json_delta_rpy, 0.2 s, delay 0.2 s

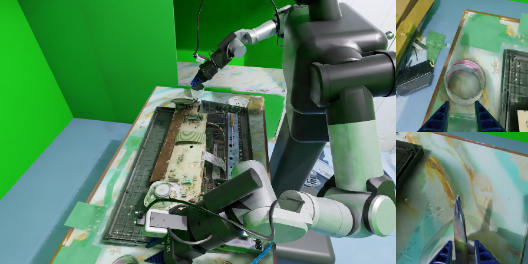R 445 -320 78, 73 31 -60, 39 -92 0, 23. L 390 543 169, 76 21 -62, 26 -97 0, 27. Camera 253 709 702, 11 -73 -68, -99 -16 0

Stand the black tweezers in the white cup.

{"right": {"position": {"x": -23.9, "y": -10.7, "z": 26.4}, "rotation": {"roll": -1.3, "pitch": 3.0, "yaw": -0.3}, "grip": 0.38}, "left": {"grip": 0.27}}
